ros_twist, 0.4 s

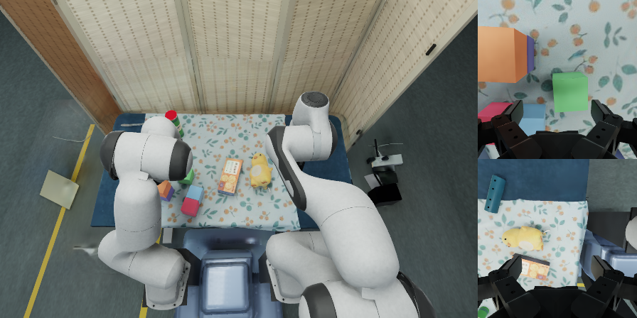R 329 -256 505, -1 -3 -100, -100 -1 1, 85. L 455 256 166, 3 0 -100, 96 -26 3, 85. Camera -92 -26 1340, 45 -3 -89, -4 -100 1

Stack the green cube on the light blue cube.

right_twist: {linear: {x: 0.000, y: 0.000, z: 0.000}, angular: {x: 0.00, y: 0.00, z: 0.00}}
right_gripper: {position: 0.085}
left_twist: {linear: {x: 0.037, y: -0.033, z: -0.068}, angular: {x: 0.01, y: 0.00, z: 0.06}}
left_gripper: {position: 0.085}
